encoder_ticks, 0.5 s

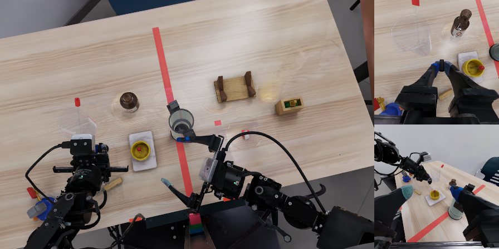R joints -8 35 -47 93 12 9 21, 207 32 172, 54 83 -13, 84 -54 0, 83. L joints -4 -53 49 91 -56 19 9, 284 203 72, 69 -13 -72, -20 -98 -1, 10. Camera 148 15 779, 21 -5 -98, -21 -98 1
1961,2444,1516,3111,2183,2146,2283,83,2008,1441,2602,3082,1414,2262,2148,10

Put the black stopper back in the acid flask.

1961,2444,1516,3111,2183,2146,2283,83,1802,1548,2622,3080,1436,2319,2402,0
